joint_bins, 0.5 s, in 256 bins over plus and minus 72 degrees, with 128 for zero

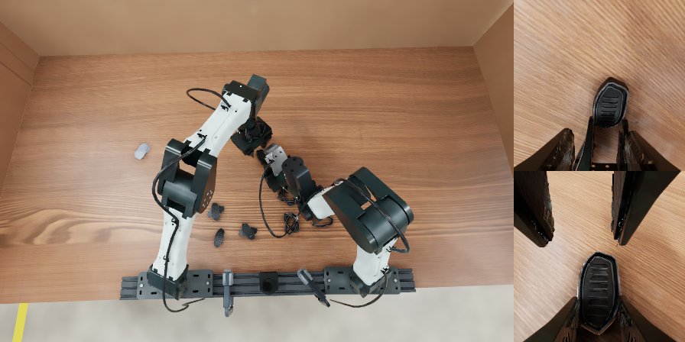R joints 35 113 31 49 -2 -3, 348 -8 14, 68 51 -52, 60 -80 0, 30. L joints -27 134 111 -72 14 -63, 374 24 57, -16 -16 -97, 62 -79 3, 31. Camera 19 0 903, 32 3 -95, -2 -100 -4

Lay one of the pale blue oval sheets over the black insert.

128 128 128 128 128 128 67 157 123 113 134 131 125 106
